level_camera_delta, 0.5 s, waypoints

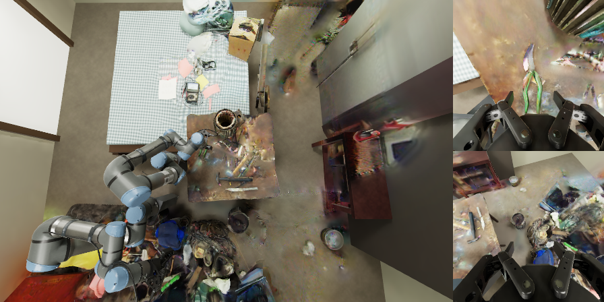R -278 959 -435, 45 87 -19, -36 -2 -93, 87. L -182 1329 236, -1 100 0, 96 1 -30, 88. Camera 1391, 0 99 15, 100 0 0

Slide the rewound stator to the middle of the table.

R511502503500499501500 L502494507501506500490
